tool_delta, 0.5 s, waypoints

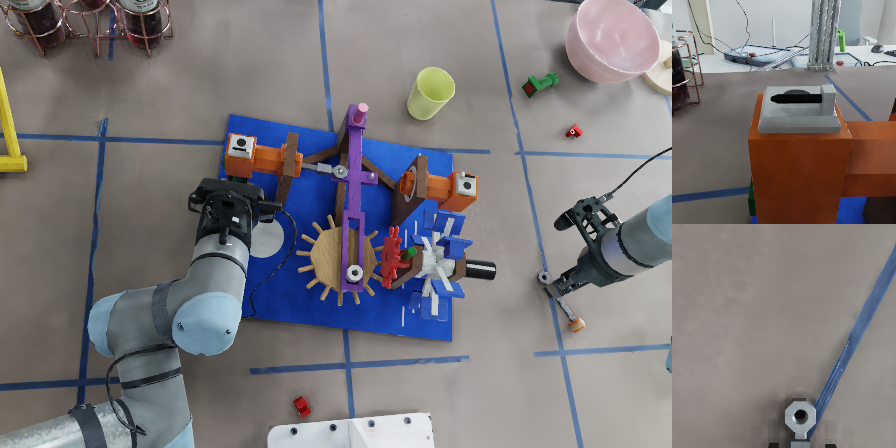R 583 822 213, 3 100 -8, 87 1 49, 34. L 3 799 362, 9 49 87, 100 -1 -9, 19. Camera 850, 19 92 34, 98 -20 0

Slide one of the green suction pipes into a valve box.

R500500509500500500501 L500500500500500500481
